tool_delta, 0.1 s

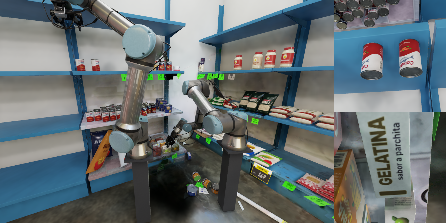R -12 707 1283, -58 78 -22, 35 1 -93, 42. L -545 -257 908, -25 53 81, -96 0 -29, 66. Camera 794, 0 26 97, 100 1 0

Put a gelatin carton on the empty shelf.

R503501505500500500499 L500500500500500500501
